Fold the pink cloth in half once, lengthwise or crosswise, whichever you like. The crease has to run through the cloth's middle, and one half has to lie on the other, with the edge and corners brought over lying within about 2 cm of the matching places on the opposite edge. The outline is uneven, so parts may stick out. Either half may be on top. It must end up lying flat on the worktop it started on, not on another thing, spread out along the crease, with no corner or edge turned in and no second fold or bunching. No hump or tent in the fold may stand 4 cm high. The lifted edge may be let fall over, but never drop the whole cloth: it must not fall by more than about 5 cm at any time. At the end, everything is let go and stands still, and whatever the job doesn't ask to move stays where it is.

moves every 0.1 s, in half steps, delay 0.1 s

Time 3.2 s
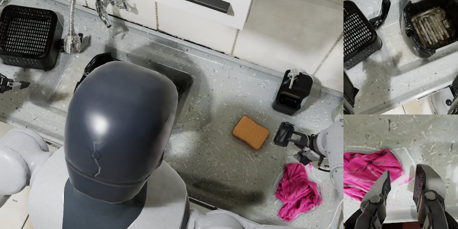C569 R597823340477597512547500588030e596727263 L389775390556559559572502430121e364778288

hold
hold
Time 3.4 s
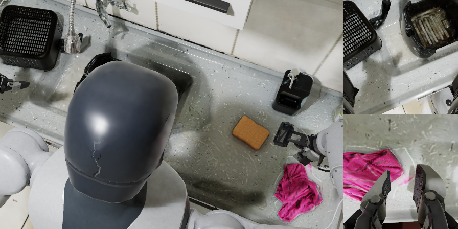C569 R597823340477597512547500588030e596727263 L389775390556559559572502430121e364778288

R504516494497488492500
R509530490495476485500
R507538489493470486500e499486534
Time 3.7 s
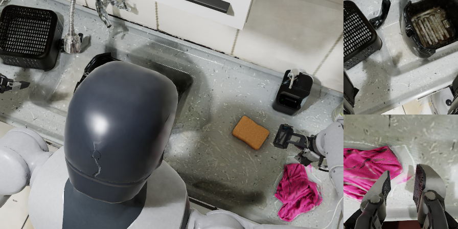C569 R598825339481598509542500591030e596727265 L389775390556559559572502430121e364778288

R503538490495470485500e497482539
R509536490494472483500
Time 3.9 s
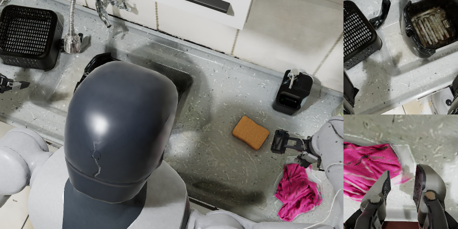C569 R599829338485599506532499595030e596726268 L389775390556559559572502430121e364778288

R506532494495472485500
R502522495497482491500
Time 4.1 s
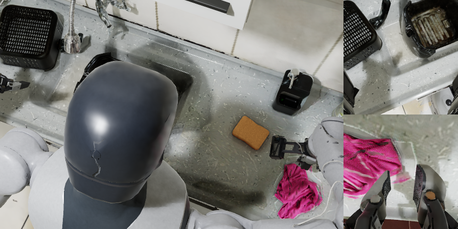C569 R600833337491600503522499598030e596725271 L389775390556559559572502430121e364778288

R500520494497486492500e493480530
R502520495497484492500e492474537
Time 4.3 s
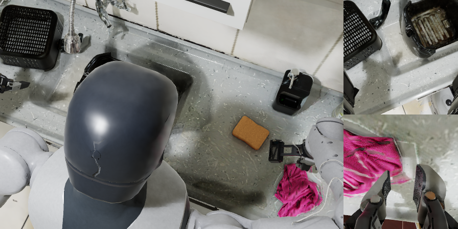C569 R601835336494600501516500599030e595724273 L389775390556559559572502430121e364778288

R506516494495484491500
R504512499497488492500
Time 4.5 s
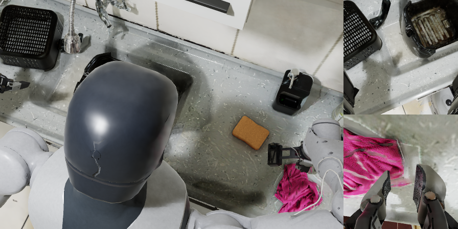C569 R601837336497600500510500599030e595722276 L389775390556559559572502430121e364778288

R502512499499492496500
R499512498e491484529
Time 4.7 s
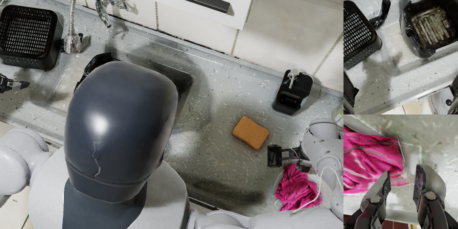C569 R601838336499600499507501600030e594722278 L389775390556559559572502430121e364778288

R500512500e490480531
R504506499
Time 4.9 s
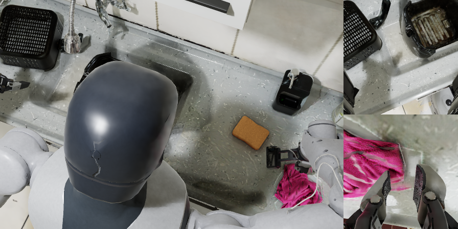C569 R601840335499600499506501600030e594721280 L389775390556559559572502430121e364778288

R501504504
R501508502
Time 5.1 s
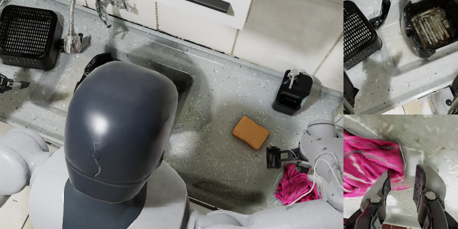C569 R601840335499600499506501600030e593720282 L389775390556559559572502430121e364778288

R500506500502500499470e494492515
R500504500502500499470e496490512
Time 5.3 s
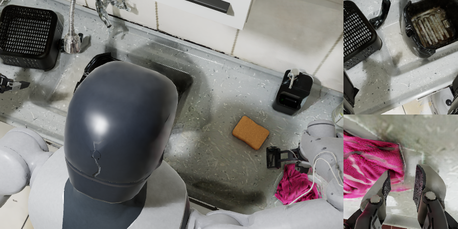C569 R601841336499600499506501600024e593720283 L389775390556559559572502430121e364778288

R499502498500500500482
R499502496498500501492
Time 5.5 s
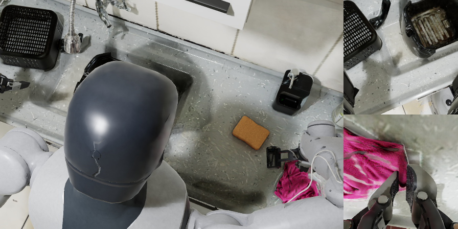C569 R602841336500600500506500600008e592719284 L389775390556559559572502430121e364778288

R497502499498500501492
R497502499498500501492
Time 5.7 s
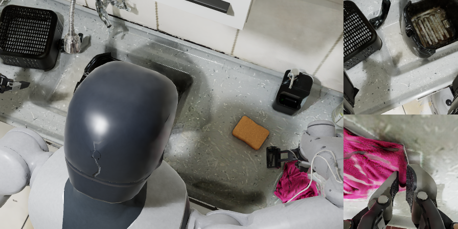C569 R602841336500600500506500600009e592719284 L389775390556559559572502430121e364778288

R499500498
hold
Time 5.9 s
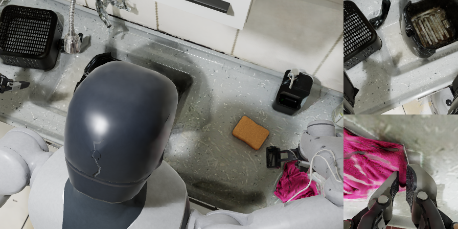C569 R601841336500600499506501600009e592719285 L389775390556559559572502430121e364778288

hold
hold
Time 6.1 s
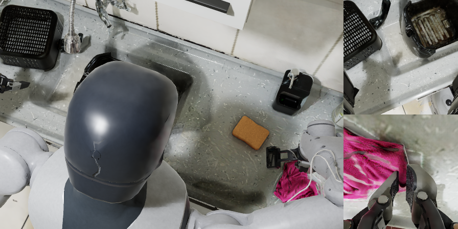C569 R601841336499600499506501600009e592719285 L389775390556559559572502430121e364778288

R502460506506508492492
R505420513509514484492
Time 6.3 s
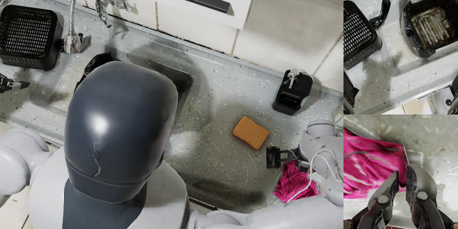C569 R602840335501600499507501600009e592718283 L389775390556559559572502430121e364778288

R497400510519518487492
R494398496526522489492
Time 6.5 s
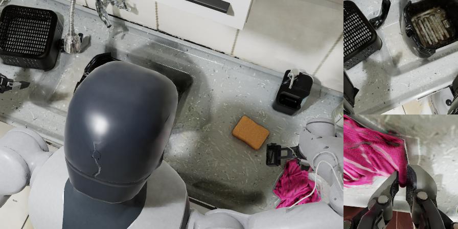C569 R602832336507600502513497599009e593714277 L389775390556559559572502430121e364778288

R486414465527522493492e494476365
R476426449530518494492e478474362
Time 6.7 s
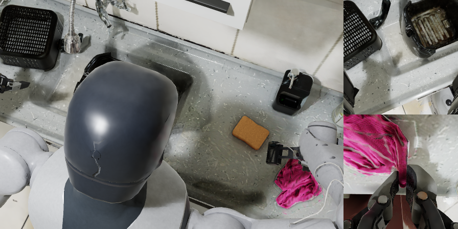C569 R602823333512599509520489597009e592711266 L389775390556559559572502430121e364778288

R475458439524516496492
R475480441520514497492
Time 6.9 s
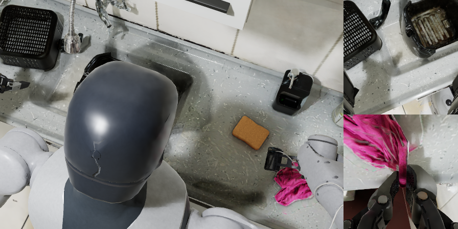C569 R599818327514598517526480594009e590708254 L389775390556559559572502430121e364778288

R482492443514510497492
R487506443508506497492
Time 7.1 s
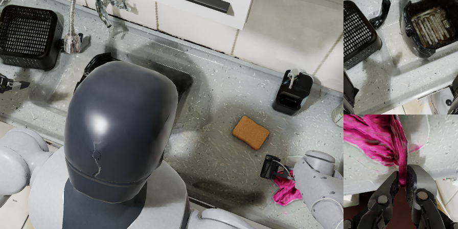C569 R597817321516596523530474592009e587704247 L389775390556559559572502430121e364778288

R487518439505506496492
R487522443504506499492e482468504
